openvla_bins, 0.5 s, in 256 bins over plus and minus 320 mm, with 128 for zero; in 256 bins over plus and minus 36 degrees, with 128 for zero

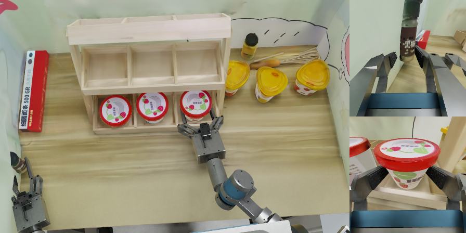R 64 -35 1316, -20 -71 67, 98 -19 9, 81. L -474 149 1246, -39 -75 53, 91 -38 13, 41. Camera 1277, 0 -32 -95

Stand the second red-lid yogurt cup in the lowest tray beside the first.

128 128 127 130 128 128 255 128 128 128 128 128 128 96
